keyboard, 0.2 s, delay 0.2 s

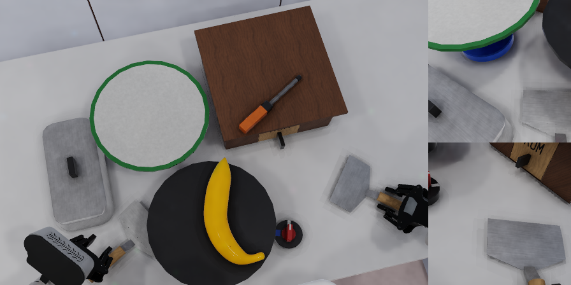R 334 1001 231, -51 72 47, 44 -26 86, 30. L -206 956 136, 24 81 53, 80 14 -58, 29. Camera 1024, 0 94 33, 100 0 0

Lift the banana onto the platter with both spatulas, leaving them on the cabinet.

L> d1 f2 s4 i1 e2
